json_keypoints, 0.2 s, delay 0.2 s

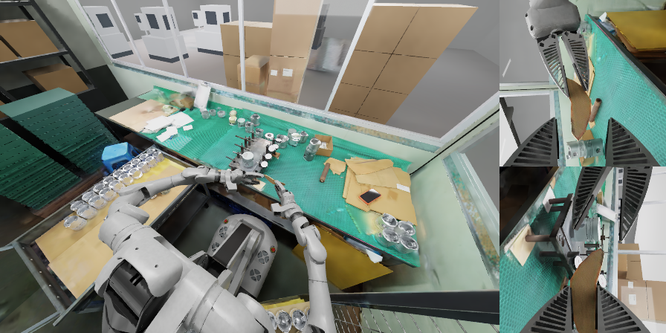R 576 -108 407, 70 66 -26, 20 17 96, 31. L 553 -4 418, 56 -79 -27, -15 22 -96, 65. Camera 65 -213 1157, 56 32 -76, 49 -87 0
{"right": {"points": [491.8, -187.3, 438.3, 571.0, -112.2, 382.3, 580.9, -103.4, 431.1]}, "left": {"points": [485.8, 90.6, 450.0, 546.4, 5.6, 377.1, 559.0, -13.2, 459.0]}}

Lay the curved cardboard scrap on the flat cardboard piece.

{"right": {"points": [491.9, -187.5, 438.4, 572.1, -111.4, 387.6, 580.0, -104.4, 426.4]}, "left": {"points": [511.3, 53.6, 437.4, 571.6, -31.3, 363.8, 584.4, -50.5, 446.9]}}
